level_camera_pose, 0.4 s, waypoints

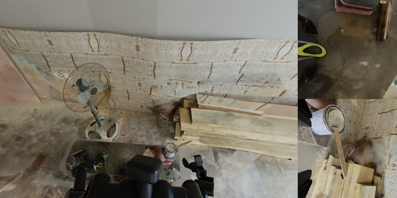R 344 1226 456, -15 58 80, 98 -2 19, 82. L -576 1430 471, -26 90 34, 79 0 61, 27. Camera 1443, 0 73 69, 100 0 0
R586807364485558580598498519082 L356858368474590534579500561027

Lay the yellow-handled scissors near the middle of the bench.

L357853367474591533579500561000
